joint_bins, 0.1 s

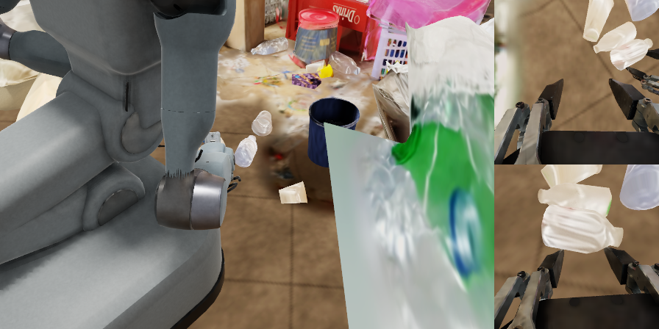R joints -84 76 -4 87 -9 -22 -9, 241 22 18, 42 44 -80, 73 -69 1, 56. L joints 94 -51 9 -124 -61 24 -61, 181 157 147, 38 2 -92, 7 -100 1, 62. Camera -480 -747 1012, 56 50 -66, 66 -75 0

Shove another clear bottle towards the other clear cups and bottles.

129 131 126 126 127 127 129 144 128 128 128 128 128 128 128 155
